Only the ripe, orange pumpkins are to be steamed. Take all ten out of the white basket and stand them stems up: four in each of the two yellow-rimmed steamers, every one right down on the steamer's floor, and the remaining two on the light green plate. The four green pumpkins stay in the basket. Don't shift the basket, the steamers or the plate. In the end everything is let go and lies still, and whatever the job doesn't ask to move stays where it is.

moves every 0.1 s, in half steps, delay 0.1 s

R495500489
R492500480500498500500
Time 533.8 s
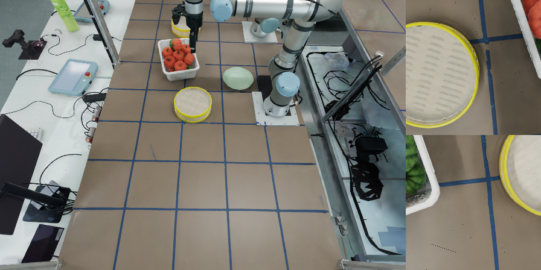C561 R492675590498600500509500600089 L495675472499600496511504599089

R480500448500494500500
R467500421500490500500
R453500381500482500500
R440500350499476498500
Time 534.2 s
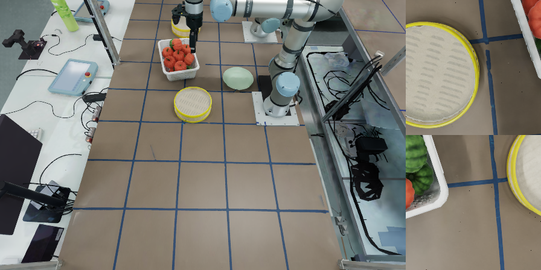C561 R490675583498600500506500600089 L495675472499600496511504599089

R432500327501470497500
R428500311501466497500
R425500304501464497500
R424502302499462498500
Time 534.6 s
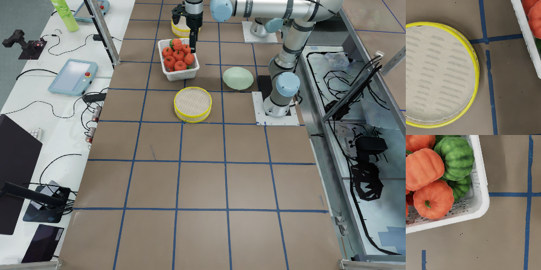C561 R481674562499600500493500600089 L495675472499600496511504599089

R430502317499468498500
R437502331499472498500
R451502367500480500500
R464502398500486500500
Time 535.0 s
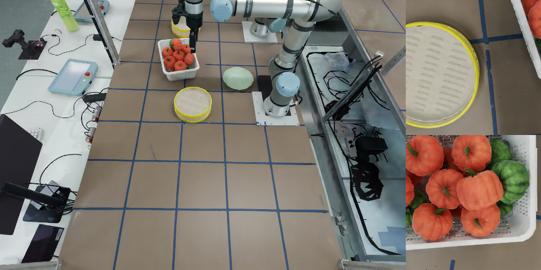C561 R473674541500600500480500598089 L495675472499600496511504599089

R477502434500492500500
R487502462
R492502480
R496500491
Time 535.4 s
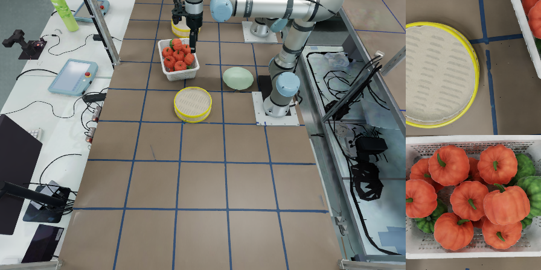C561 R471675533500600500477500597089 L495675472499600496511504599089

R498500496
hold
hold
hold
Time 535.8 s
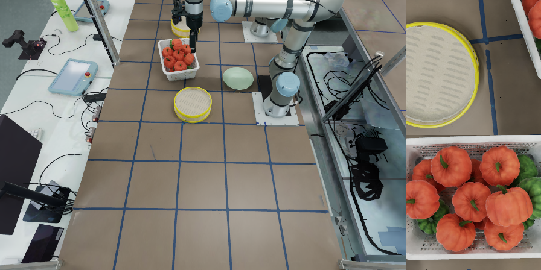C561 R470675533500600500477500597089 L495675472499600496511504599089

R494512502502498499500
R488522503505494496500
R478552509512484488500
R468580516520474481500
R464618523530456468500
R463646531540444455500
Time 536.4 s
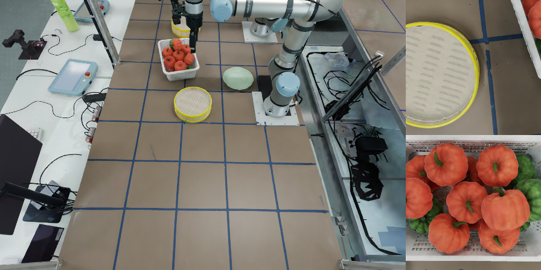C561 R467682534505600506469496595089 L495675472499600496511504599089

R472668537542434444500
R483684544544430434500
R496680543536440442500
R507674543527452450500
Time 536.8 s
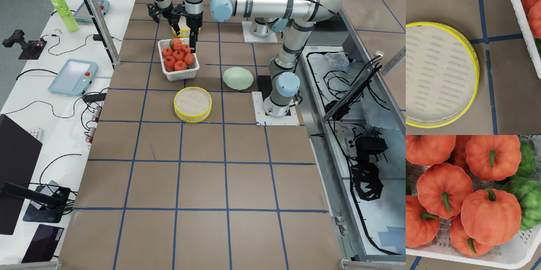C561 R464702538524593528443490582089 L495675472499600496511504599089

R513648536517468467500
R515624531509480479500
R514602524506490489500
R513586521502496495500
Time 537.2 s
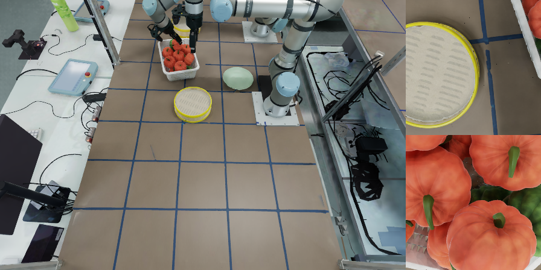C561 R465719542532587538432493573089 L495675472499600496511504599089

R510564518
R508548514
R504528509
R503514507
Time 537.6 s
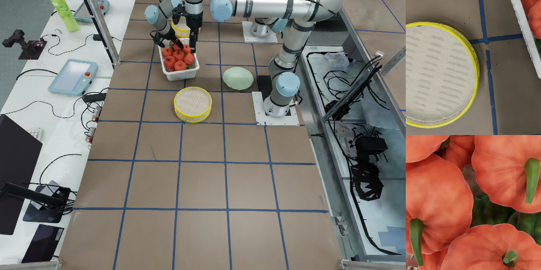C561 R467728544532586538432493573089 L495675472499600496511504599089

R502506504500500500460
R502502504500498500460
R499498503500498500460
hold
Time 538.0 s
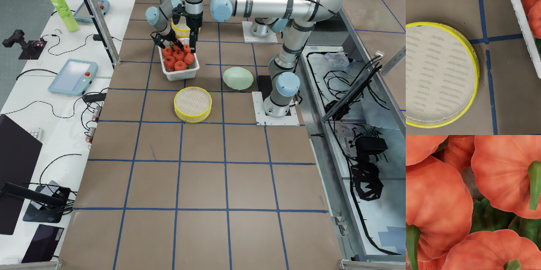C561 R467729545532586538432493573076 L495675472499600496511504599089

R501496502500500500469
R501498502500500500473
R501498502500500500473
R500498500500500500473
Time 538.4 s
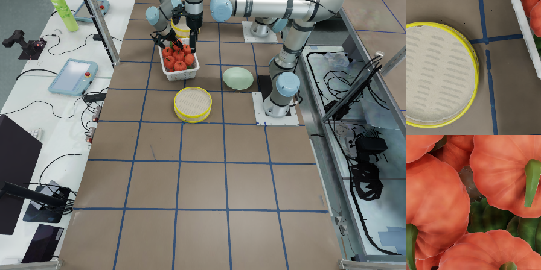C561 R467728545532586539431493572072 L495675472499600496511504599089

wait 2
R500488500
R500474500
R499440503498500505490 L499506509
R497410508495500509490 L497512519
R492400544488500522490 L493530546
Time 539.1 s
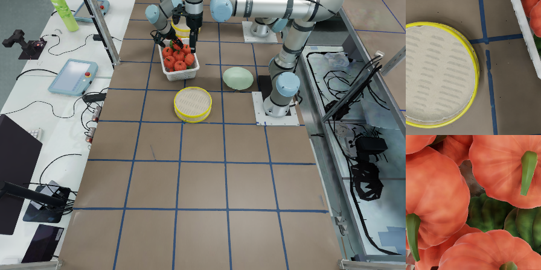C561 R467724545532587538431493572072 L495676472499600496511504599089

R488402581481500534490 L491546571
R483434631472500553490 L487570605502502499500
R477464670464500569490 L483586632
R475496696455500584490 L482600655504504500500
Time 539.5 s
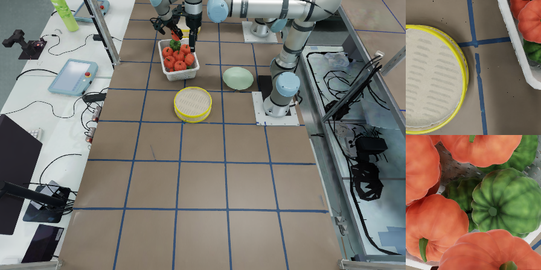C561 R464713559513595528433488574072 L493683484499600496511504599089

R475518712450500594490 L481608668
R476534718446500600490 L481612674504504500500
R478542724443498604490 L480614677
R477544731443498604490 L483606663503504501500
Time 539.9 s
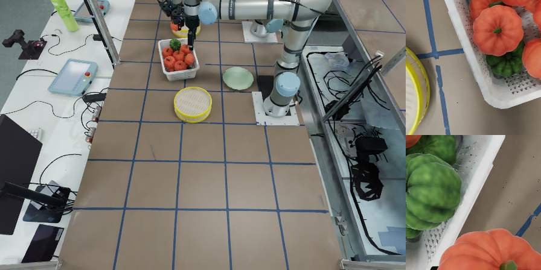C561 R460716579483598510439481577072 L491694501499600498512502599089

R478546739443498604490 L483596648
R480538729450498594490 L487574616
R485530719456498583490 L489558589
R493516676469498565490 L494536559
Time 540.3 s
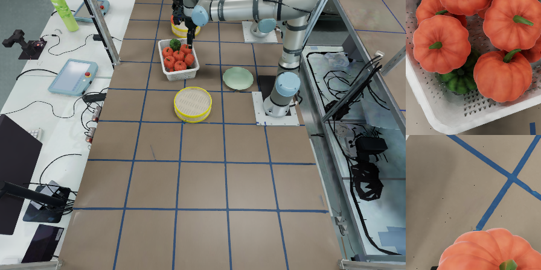C561 R456722605447584489447478582072 L489705518499600499514502599089

R499508633480498545490 L495522535
R502506584487498527490 L497512519
R500504548493500514490 L498506510
R501504523496500506490 L498502505
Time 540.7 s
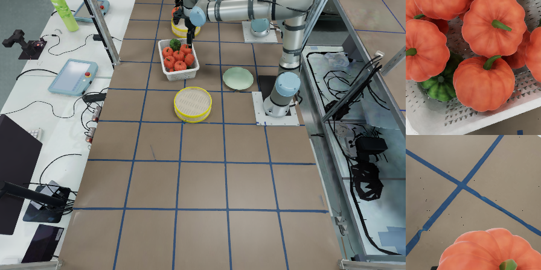C561 R456722621433572482451475583072 L488708522499600499514502599089

R500504511
R502504504
R501506502
R500504500
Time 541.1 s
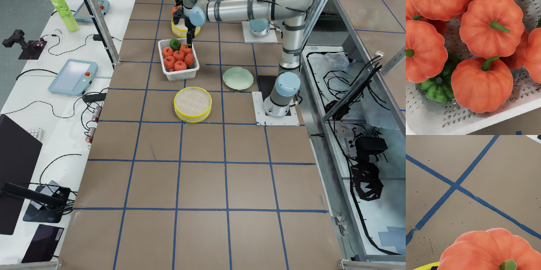C561 R456722622432571482451475584072 L488708522498600499514501599089

R500504500
hold
hold
hold
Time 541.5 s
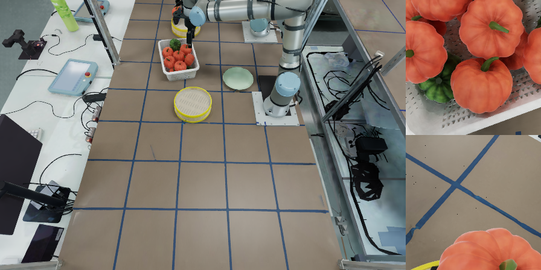C561 R456723622432571481451475584072 L488708522498600499514501599089

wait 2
L496512502
L490522502
R500510500 L480558504497496497500
R500522500 L471592503494494496500
R498554501 L472626501491492495500
R500582500 L476648499491490495500
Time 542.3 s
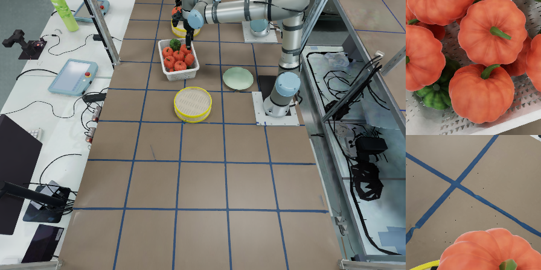C561 R456724622432571482451475584072 L485715523499600497512503599089

R500594500 L486644497494492496500
R500596500 L493630494495496498500
R502588499 L498610494
R502580499 L500594496
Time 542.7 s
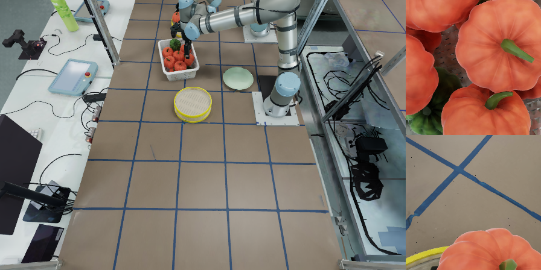C561 R456735622432571482451475584072 L484732522501600495509505599089

R502564499 L500572496
R502548499 L501554497
R502532499 L501536497
R502520499 L501522497
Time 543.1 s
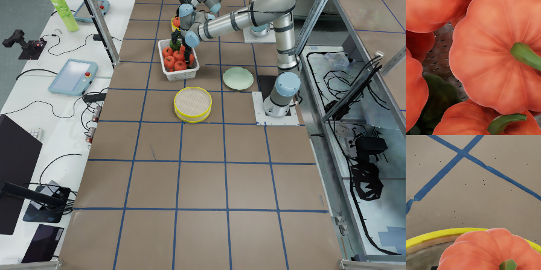C561 R456742622432571482451475584072 L484740522501600494509505599089

R502512499500500500517 L501514497499500498460
R500508500500500500517 L501508497499500498460
R500504500500500500517 L501506497500500500460
R500502500500500500517
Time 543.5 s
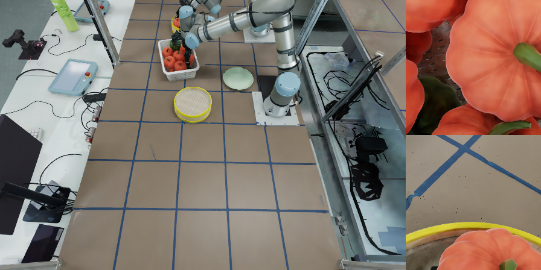C561 R456744622432571482451475584075 L484741522501600494510506599079

R500502500500500500514 L501502497500500500466
L502500499500500500474
L500500500500500500474
L500498500500500500474
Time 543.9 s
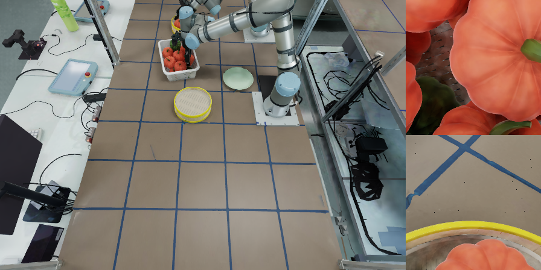C561 R456744622432571482451475584089 L484742522501600494510506599072

hold
R504486500 L502486499
R506474500 L504472500
R513440499 L509436501
R519410499 L512400502501500502490
R527394476502502495500 L507370475506500515490
R534384451504504490500 L503352451511502528490
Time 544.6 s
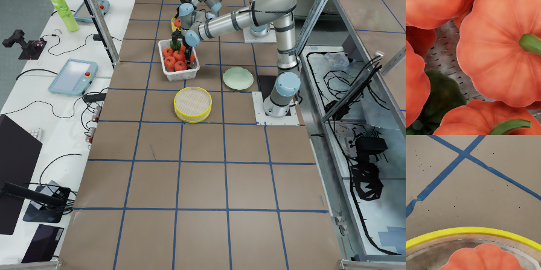C561 R457737622433571482451475584089 L485734521501600494510506599072

R545388405507510480500 L495364400519504546490
R555394367510514472500 L486382356525506561490
R562404336513520464500 L478414321531508576490
R567412316515522459500 L475440298535508585490
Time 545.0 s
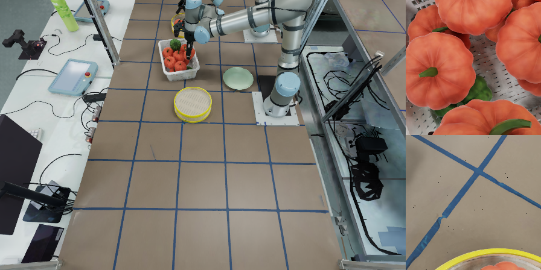C561 R463725610439578486452478585089 L484719508482598503511499599072

R570422304518526456500 L472466286536508591490
R572430299520528455500 L473484279535508594490
R575436294522530454500 L475504279532508593490
R576442291525530455500 L478516280529508590490
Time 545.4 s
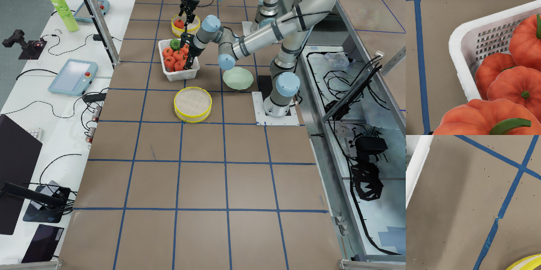C561 R471717586455589498458480588089 L479716482448583519516487598072

R576448291525530457500 L481528298524506579490
R577456288524528460500 L486536315519504568490
R570466304523524467500 L490534357514502548490
R566472319519520473500 L494530392508502536490
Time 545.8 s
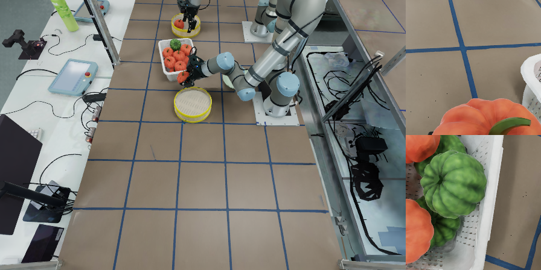C561 R480711561473595512465479591089 L476720458425560528523483596072

R551480357516514480500 L498520432505502522490
R541486390510510487500 L499512461503502512490
R527492428508506492500 L500506480502500506490
R515496457503504497500 L501502491
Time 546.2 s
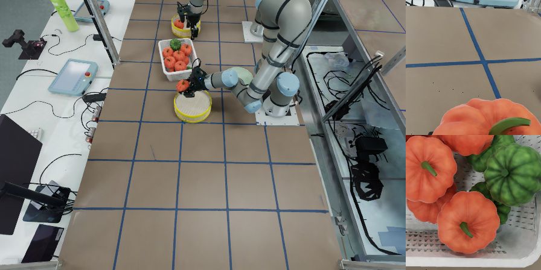C561 R486709544481596519468476592089 L476723450421553530525483595072

R508496477
R502498490
R500498496
hold
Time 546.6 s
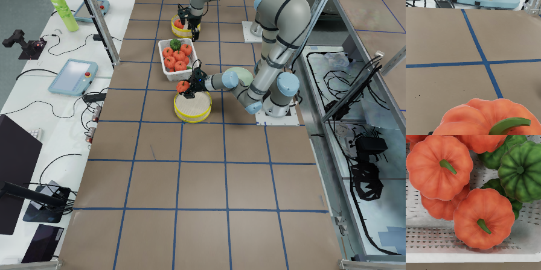C561 R487709542482596520469475592089 L476723450420553530525483595072

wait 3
R492510501
R486520502
R468554507495498504500 L502512499
R454584510492496508500 L504524498
R453618517490496508500 L504554498
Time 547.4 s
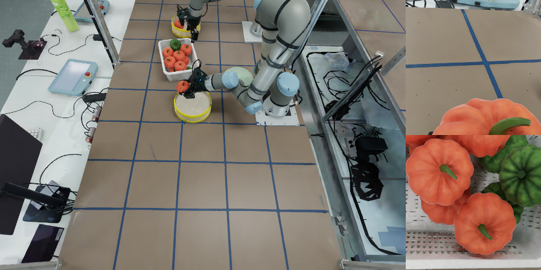C561 R484712541481596519469476592089 L476723450420552530525483595072

R455642521490496508500 L504580500
R464638522492496506500 L504590498
R472626522495498504500 L502592499
R481606521 L502586499
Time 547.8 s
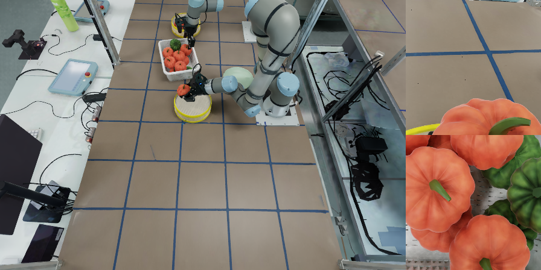C561 R479728544477596515468479592089 L476732450420553530525483595072

R486590519 L502578499
R491570515 L502562499
R494552511 L500546500
R497534508 L500530500
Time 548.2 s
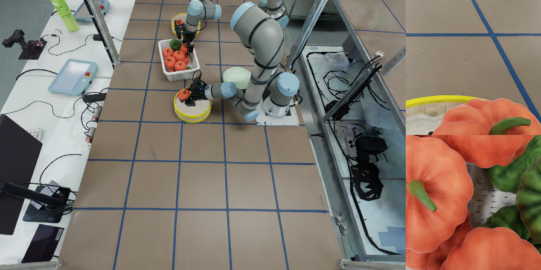C561 R477738545477596514468479592089 L477741450420553530525483595072

R500522504 L499518498
R500514504500500500460 L499510498498502501518
R501510502500500500460 L499506498498502501518
R501506502500500500460 L500504500498502501518
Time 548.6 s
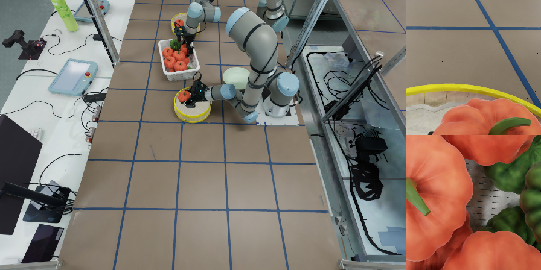C561 R476740546477596514468479593089 L477743450420553530525483595072

R501504502 L499502498501500502518
R501504502500500500469 L500500500501500502517
R503502503499500498473
R503502503499500498473
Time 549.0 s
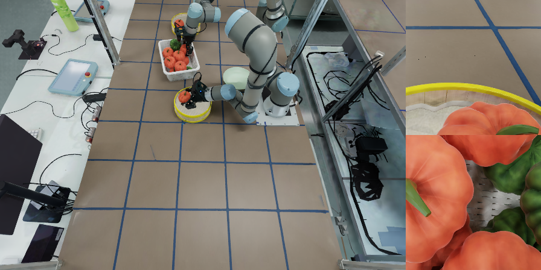C561 R476740546476596514469479593071 L477743450420552530525483595090

R503502503499500498474
R503502503
R503502503
R503502503
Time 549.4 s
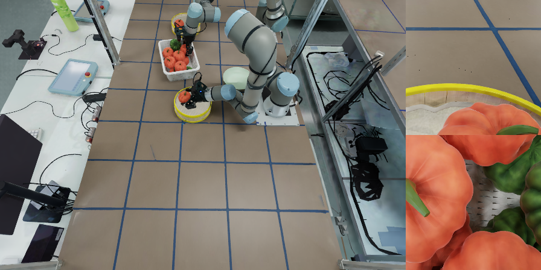C561 R476740546477596514469479593071 L477743450420552530525483595090

R503502503
R503502501
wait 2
R503490501 L503488497
R503480501 L505476496
R503446501 L513444490
R501414502 L521414487
R501390519 L521390493493502494500
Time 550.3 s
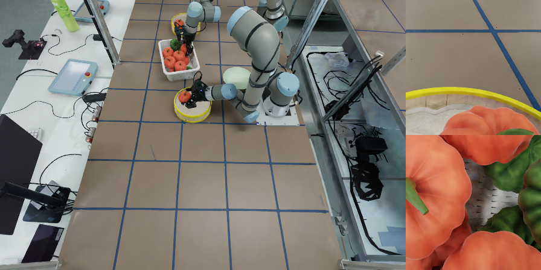C561 R477737546478596514468479593071 L477739449420552530525483595090

R504376535497498497490 L520376502487506490500
R508388581493498494490 L511376543470516474500
R512402623490496491490 L503378581453526459500
R515432661489496489490 L496390614441536447500
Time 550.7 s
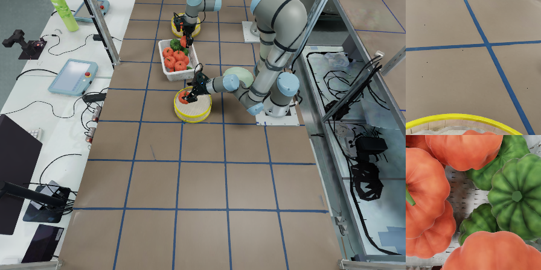C561 R477723552479597512468481593071 L479726451425560529528488595090

R521458686486496486490 L494402637433546437500
R522482699485496485490 L493414650430554431500
R523498707482496484490 L493424656431560427500
R524508709482496484490 L492432664436566423500
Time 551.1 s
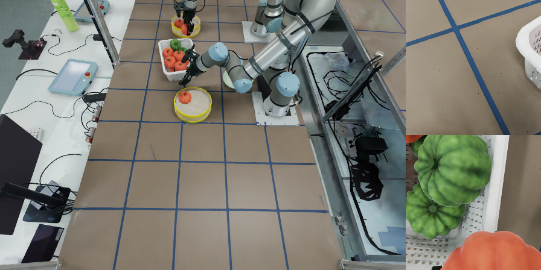C561 R479719574485599506465489593071 L477716467450584522544504589090

R525516711480496484490 L490438669441568421500
R525520711480496484490 L488452665452564427500
R525524711480496484490 L487460661460558434500
R525524711480496484490 L490472632472544449500
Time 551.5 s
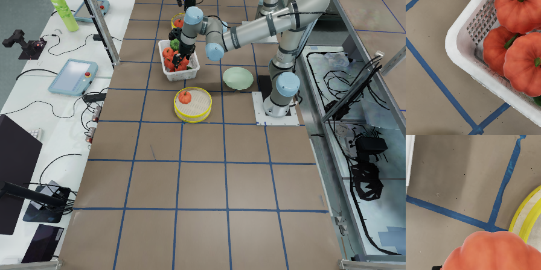C561 R481721600492600498463499593071 L475709486484598510568504573090

R524524709483496485490 L492482605480532463500
R522520690486496488490 L494490570488520477500
R522518673487496490490 L495496541495512487500
R517512636491498493490 L496500521498506494500
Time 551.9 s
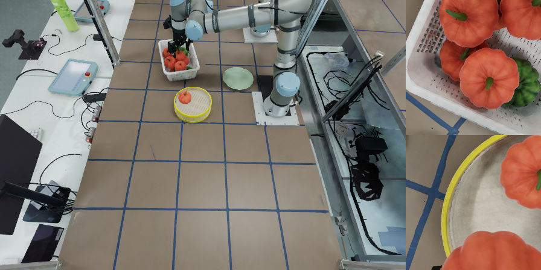C561 R484724624498600492462507592071 L474707498499600503577499563090

R512508603494498496490 L498500510
R508504566 L498502505
R505502539
R502502521
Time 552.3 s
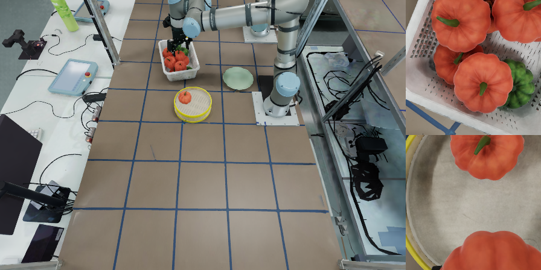C561 R485724636500599489461510592071 L474707499500600503578498562090

R500502511
R500500504
hold
hold
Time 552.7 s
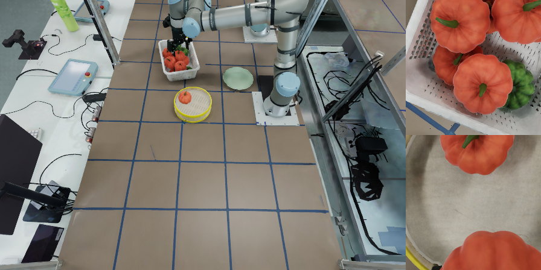C561 R485725637500599489461510592071 L474707499500600503578498562090

hold
hold
hold
hold
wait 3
